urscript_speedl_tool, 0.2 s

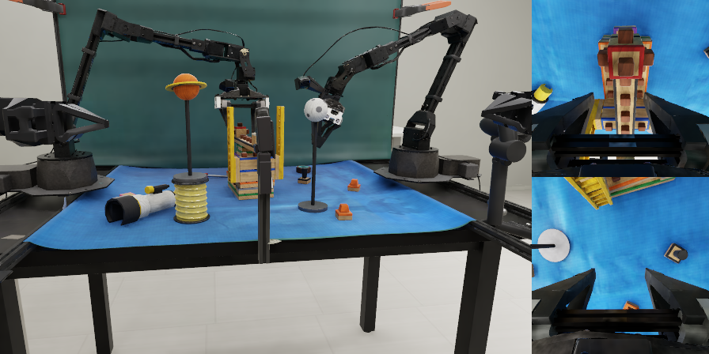R 140 130 1012, -38 92 -6, -5 5 100, 55. L -68 104 1058, 0 100 -5, 95 2 30, 54. Camera 274, 0 22 98, 100 0 0

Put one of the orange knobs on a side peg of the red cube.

speedl(in_tool([-0.075, 0.010, 0.018, -0.05, -0.24, 0.26]), a=5) # right
rq_move(2) # right
speedl(in_tool([-0.005, -0.063, -0.068, -0.04, 0.01, 0.20]), a=5) # left
rq_move(0) # left
